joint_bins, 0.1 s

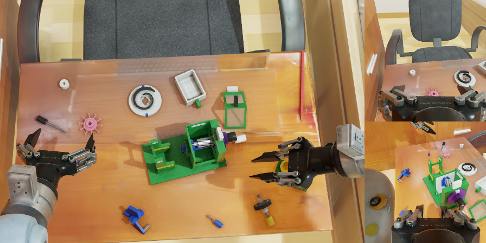R joints -22 20 -52 99 37 4 -34, 313 -155 129, 8 74 -67, 98 -18 -9, 30. L joints 88 -81 -31 -114 -6 30 6, 408 210 131, 79 -13 -60, -15 -99 2, 104. Camera 102 -2 1099, 31 -2 -95, -5 -100 0

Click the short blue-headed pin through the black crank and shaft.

126 126 127 142 136 109 143 76 128 128 128 128 128 128 128 255
